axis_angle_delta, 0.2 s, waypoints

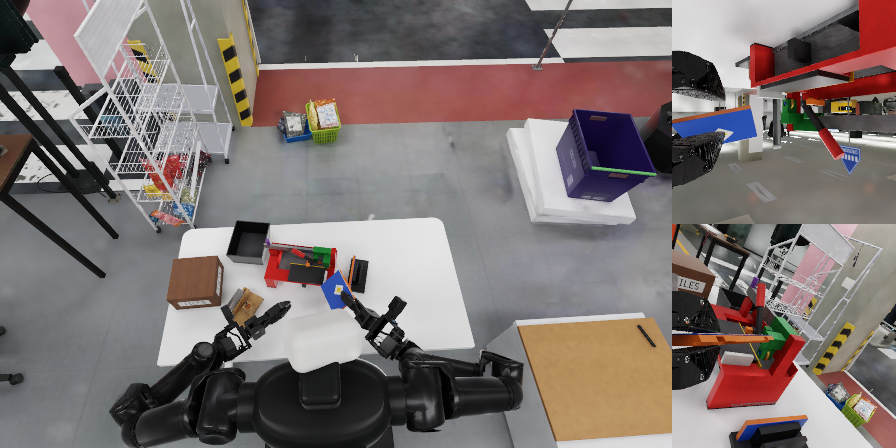R 391 -78 188, 80 51 -32, 6 -60 -80, 10. L 374 128 147, 58 -82 -1, -2 -3 100, 30. Camera -113 -26 1424, 55 -2 -84, -4 -100 0

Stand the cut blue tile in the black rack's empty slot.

right position: 0.9 -3.1 0.4; rotation: -0.89 -0.23 -0.39 16.8; gripper: 0.0
left position: 0.5 -0.5 -1.2; rotation: 0.86 -0.43 0.28 12.2; gripper: 3.2
